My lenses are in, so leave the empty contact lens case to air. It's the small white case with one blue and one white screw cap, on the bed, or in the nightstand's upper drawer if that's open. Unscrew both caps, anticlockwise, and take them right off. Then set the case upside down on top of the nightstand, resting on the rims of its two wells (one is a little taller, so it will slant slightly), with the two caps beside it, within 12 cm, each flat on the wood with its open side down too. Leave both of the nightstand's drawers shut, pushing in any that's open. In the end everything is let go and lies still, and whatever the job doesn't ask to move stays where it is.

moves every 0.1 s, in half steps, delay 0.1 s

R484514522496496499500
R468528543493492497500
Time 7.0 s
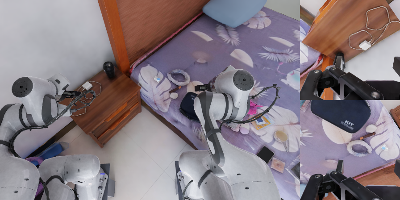C559 R567690375498587549400499497089e559648224 L389694369499589546400499499089e408648221

R446548576489486496494
R429560604485482495494
R419570624480480494492
R415572635478480494500
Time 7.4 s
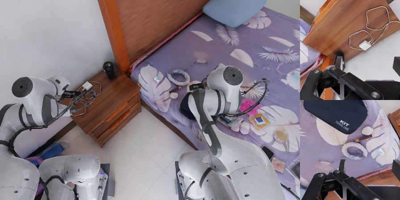C559 R558698383496590544401502488083e561639236 L389694369499589546400499499089e408648221

R412572644478480494493
R413572648478480494500
R413570648478480494493
R411570648481478496500
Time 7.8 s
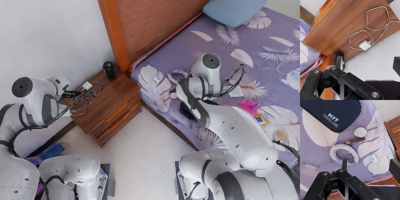C559 R547707397496593536402504479075e562627257 L389694369499589546400499499089e408648221

R411570648481478496493
R411572648481476496500
R411572648481476496493
R411572648481476496500
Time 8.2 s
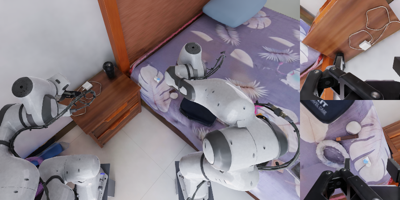C559 R535718415496597526405504469068e557622285 L389694369499589546400499499089e408648221

R410572644481476496493
R410572640478476494500
R409572638478474494494
R409570638478474494500
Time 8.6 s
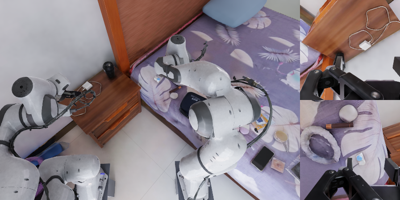C559 R523730432497598517409504458061e551626311 L389694369499589546400499499089e408648221

R412570640478474494493
R414570642478476492500
R424572631480478494495
R432574622482480493500
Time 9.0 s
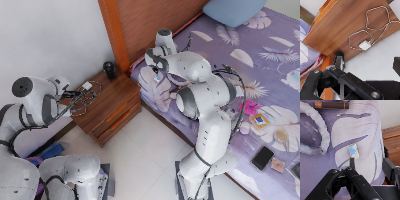C559 R508742451498600506415501447053e543641335 L389694369499589546400499499089e408648221

R452576595489484494500
R467574572491488496500
R481566549495492497500
R492554530498494498500
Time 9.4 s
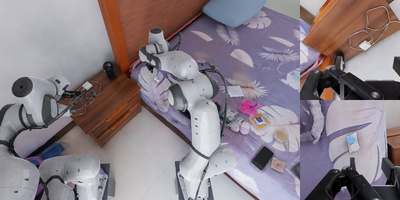C559 R502753460499600501418500443052e539655348 L389694369499589546400499499089e408648221

R498540521
R499530515
R499524515
R499520516
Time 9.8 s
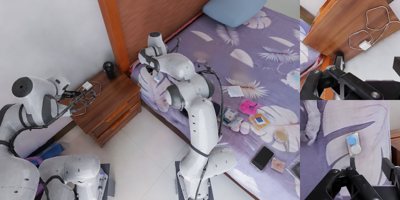C559 R502761461500600498418499443052e538661352 L389694369499589546400499499089e408648221

R497518517
R497516517
R497510517504496499500
R497502517504496499500
